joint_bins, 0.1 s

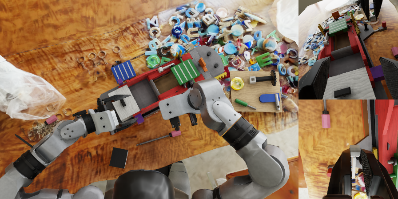R joints -142 -64 115 -6 52 24 74, 263 -95 130, 2 16 -99, 94 34 7, 11. L joints -83 106 -69 -39 -78 3 -23, 250 52 157, 43 -85 -32, -89 -33 -32, 60. Camera 117 -2 846, 23 1 -97, 4 -100 0

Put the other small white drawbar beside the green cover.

129 130 126 137 128 124 133 0 131 128 126 126 132 121 131 188
